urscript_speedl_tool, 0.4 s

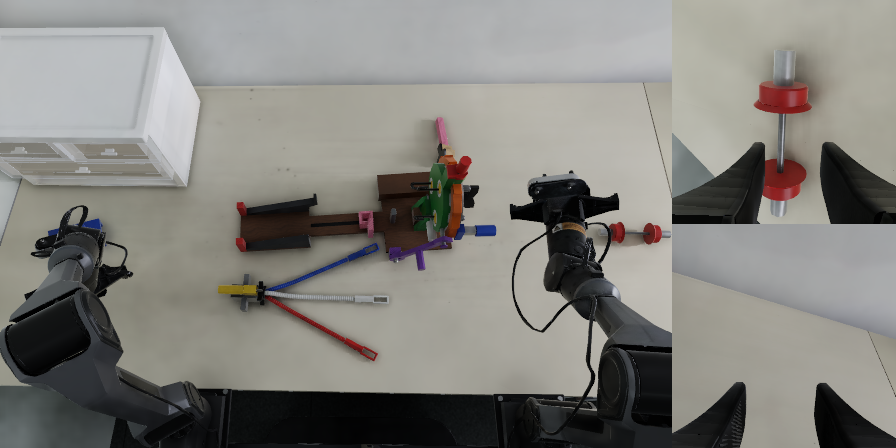R 359 814 403, 20 38 90, 94 -34 -6, 36. L -521 910 219, -45 88 -18, 76 47 45, 29. Camera 989, -4 93 37, 100 4 0

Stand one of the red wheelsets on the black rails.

speedl(in_tool([0.002, 0.002, -0.002, -0.02, -0.01, 0.13]), a=5) # right
rq_move(160) # right
speedl(in_tool([-0.024, -0.007, 0.029, 0.02, -0.09, 0.06]), a=5) # left
rq_move(183) # left
